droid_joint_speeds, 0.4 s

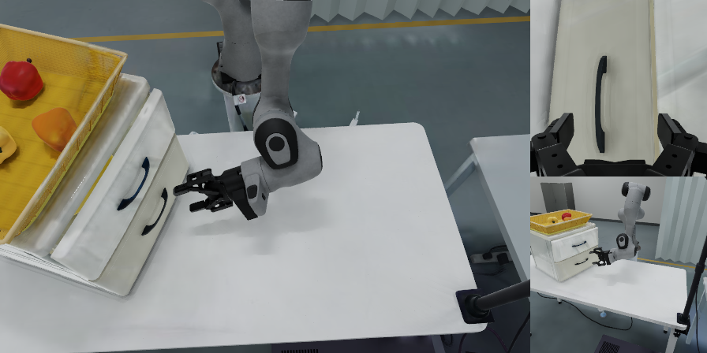R joints 21 35 -20 -119 -75 111 21, 548 -205 133, 3 -97 -24, -12 -25 96, 72. Camera 939 -54 862, -50 5 -87, 16 99 -3

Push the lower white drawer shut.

[-0.22, -0.36, 0.08, 0.32, 0.83, -0.04, -0.74, 0.00]
